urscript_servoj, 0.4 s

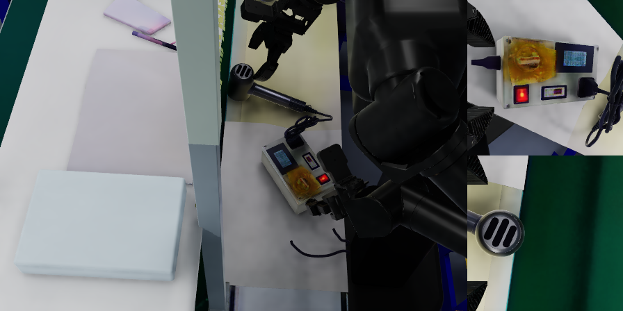R joints 43 -25 -12 -133 -27 57 0, 232 -318 122, 46 7 -88, 14 -99 0, 105. L joints 56 30 -26 -133 -25 36 -24, 33 62 109, 18 -50 -85, -86 -50 12, 71. Camera 212 715 1347, 4 -52 -85, -100 -7 0
servoj([0.7585, -0.4287, -0.2179, -2.3225, -0.4637, 0.9963, -0.0079]) # right
rq_move(0) # right
servoj([0.9792, 0.5160, -0.4493, -2.3173, -0.4438, 0.6209, -0.4243]) # left
rq_move(82) # left

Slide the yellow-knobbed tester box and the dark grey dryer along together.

servoj([0.9779, 0.5134, -0.4431, -2.3161, -0.4488, 0.6198, -0.4161]) # left
rq_move(81) # left
